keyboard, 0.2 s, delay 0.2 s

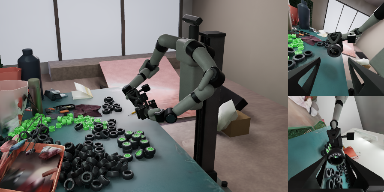R -28 675 1759, 34 0 -94, -48 -86 -17, 50. L -7 677 1699, -35 1 94, 88 -34 33, 73. Camera 827, 0 34 94, 100 0 0

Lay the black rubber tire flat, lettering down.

R> x6 L> a6 w16
